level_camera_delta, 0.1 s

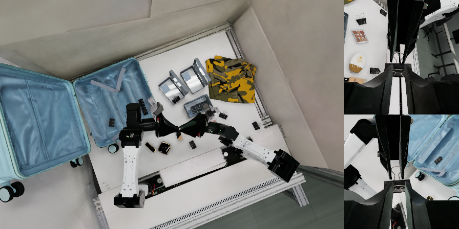R 51 777 -5, -95 -26 17, -8 73 68, 20. L 8 766 -3, 98 17 11, 20 -74 -64, 20. Camera 1061, 0 100 8, 100 0 0

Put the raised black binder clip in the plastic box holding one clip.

R500500500500500500484 L500500500500500500521
